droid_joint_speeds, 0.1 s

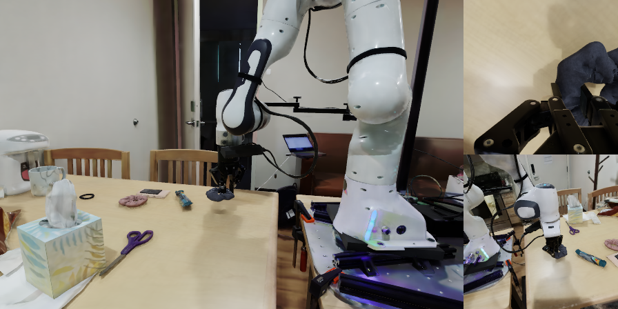R joints -30 13 4 -151 -3 164 33, 387 -179 71, 0 0 -100, 81 58 0, 24. Camera 251 629 387, 15 -96 -22, -99 -16 2

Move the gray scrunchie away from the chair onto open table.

[0.17, -0.11, 0.15, -0.19, -0.03, 0.09, -0.02, 1.00]
